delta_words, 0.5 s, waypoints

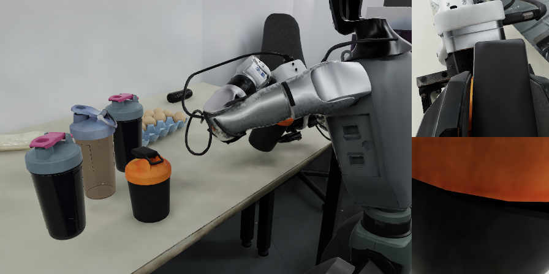R 173 331 884, -85 7 -52, -48 -51 71, 82. L 216 252 854, 67 55 50, 22 50 -84, 29. Camera 411, 0 37 93, 100 0 0

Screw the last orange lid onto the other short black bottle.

R left 4 down 7 away 6 cw 1 tipleft 1 open 1 L right 4 up 18 near 9 ccw 1 close 29
